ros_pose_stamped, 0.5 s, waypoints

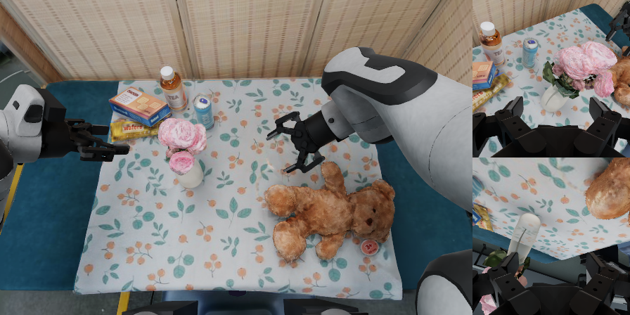R 441 -107 203, -18 72 -67, -87 -44 -23, 85. L 433 264 318, 33 -59 -73, -66 -70 27, 85. Camera 142 -10 880, 40 1 -92, -1 -100 -2
right_pose: {position: {x: 0.4405, y: -0.1065, z: 0.2025}, orientation: {x: -0.800, y: 0.439, z: 0.279, w: 0.299}}
right_gripper: {position: 0.0849}
left_pose: {position: {x: 0.4329, y: 0.2642, z: 0.3178}, orientation: {x: 0.881, y: -0.301, z: 0.272, w: 0.243}}
left_gripper: {position: 0.0850}

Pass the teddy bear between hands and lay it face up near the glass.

right_pose: {position: {x: 0.4582, y: -0.2418, z: 0.1902}, orientation: {x: -0.948, y: 0.175, z: 0.220, w: 0.146}}
right_gripper: {position: 0.0850}
left_pose: {position: {x: 0.4363, y: 0.2465, z: 0.3861}, orientation: {x: 0.976, y: -0.136, z: 0.118, w: 0.123}}
left_gripper: {position: 0.0848}
